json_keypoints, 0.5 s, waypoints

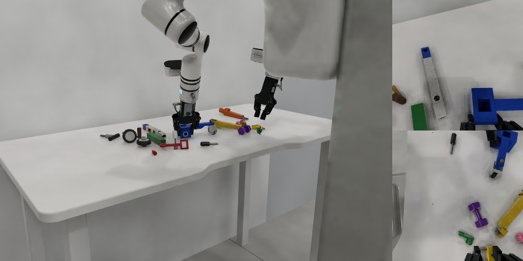R 298 -198 58, 13 23 -96, 98 -15 10, 24. L 393 66 26, 40 -24 -88, -45 -89 4, 36. Camera -465 763 318, 73 -63 -26, -65 -76 0
{"right": {"points": [282.2, -225.6, 173.5, 276.6, -194.7, 55.5, 320.2, -201.5, 60.0]}, "left": {"points": [344.3, 94.9, 132.1, 380.2, 40.8, 27.3, 405.4, 91.2, 25.1]}}

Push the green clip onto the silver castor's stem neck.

{"right": {"points": [268.4, -218.2, 166.4, 255.5, -185.1, 49.8, 297.1, -195.9, 50.0]}, "left": {"points": [344.3, 94.7, 132.1, 388.4, 56.9, 26.6, 397.3, 74.8, 25.8]}}
